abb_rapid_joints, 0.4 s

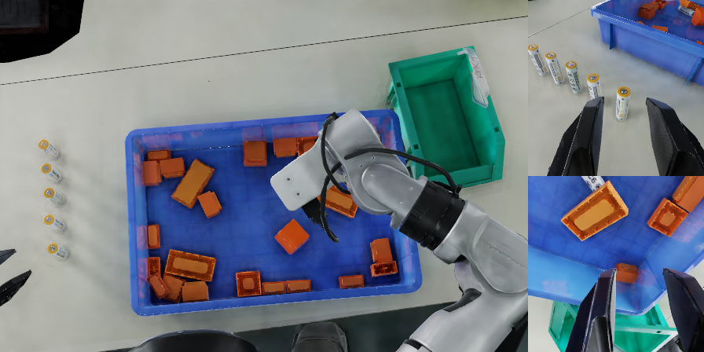R joints -78 -65 63 -12 -12 24 85, 309 -161 103, 20 -6 -98, 86 49 15, 31. L joints -4 92 -58 18 -90 -53 -63, 213 256 86, 55 -77 -33, -81 -58 0, 29. Camera 75 -42 932, 26 -2 -97, -9 -100 0
T_ROB_R: MoveAbsJ [-77.6,-64.7,63.3,-12.5,-12.3,24.0,85.0], vmax, fine, tool0;
T_ROB_R: g_MoveTo 31.5;
T_ROB_L: MoveAbsJ [-3.8,92.3,-57.5,18.2,-90.2,-53.3,-63.4], vmax, fine, tool0;
T_ROB_L: g_MoveTo 29.0;

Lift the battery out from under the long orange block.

T_ROB_R: MoveAbsJ [-83.7,-60.3,75.6,-23.0,-15.2,27.7,86.4], vmax, fine, tool0;
T_ROB_R: g_MoveTo 32.4;
T_ROB_L: g_MoveTo 29.8;
